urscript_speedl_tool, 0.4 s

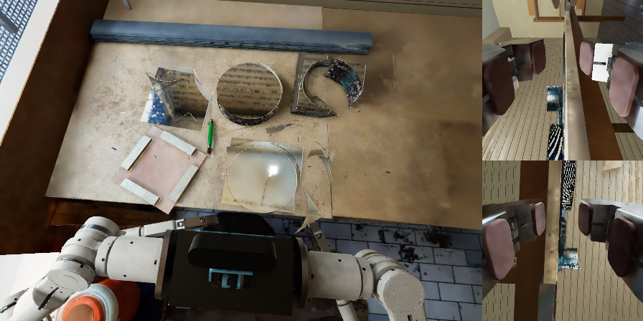R 307 1087 64, -33 -1 94, -2 -100 -2, 51. L -101 1083 87, 98 -1 18, 1 100 3, 51. Camera 1088, 1 95 31, 100 -1 0

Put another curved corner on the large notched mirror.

speedl(in_tool([0.027, -0.008, 0.035, 0.03, -0.33, 0.11]), a=5) # right
rq_move(126) # right
speedl(in_tool([0.000, 0.000, 0.000, 0.00, 0.00, 0.00]), a=5) # left
rq_move(128) # left
